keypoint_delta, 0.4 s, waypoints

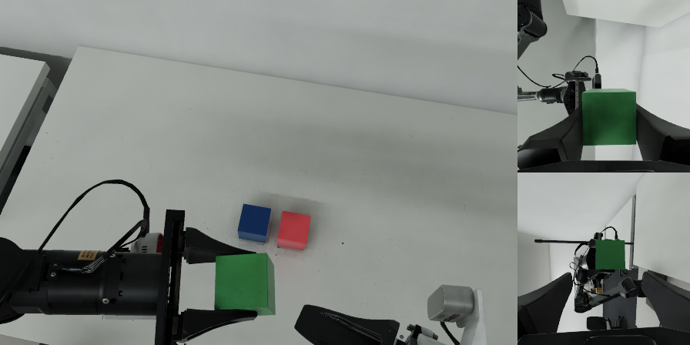R 54 402 23, -87 19 46, 20 98 -3, 88. L -18 422 66, 98 19 1, -1 4 100, 48. Camera 750, 0 91 41, 100 0 0

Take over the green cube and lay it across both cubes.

R471513521501489504497499502 L501499499500497456499500543
